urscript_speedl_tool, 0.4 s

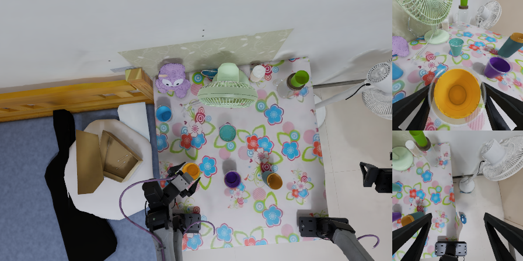R 513 741 -56, 1 87 50, 100 -1 1, 88. L -88 922 -100, 62 50 61, 71 -2 -70, 80. Camera 1057, -7 99 7, 100 7 0

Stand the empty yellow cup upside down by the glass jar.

speedl(in_tool([-0.015, -0.111, 0.042, 0.52, 0.06, 0.40]), a=5) # right
rq_move(15) # right
speedl(in_tool([0.108, 0.044, 0.045, -0.18, 0.18, -0.65]), a=5) # left
rq_move(33) # left
